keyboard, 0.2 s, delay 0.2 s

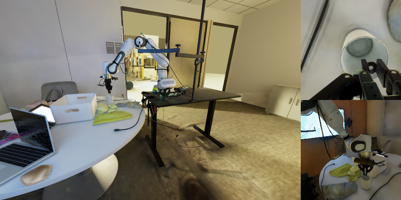R -490 295 1269, 1 100 0, 73 0 -69, 17. Camera 445, 0 30 96, 100 0 0

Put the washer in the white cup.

> f15 x17
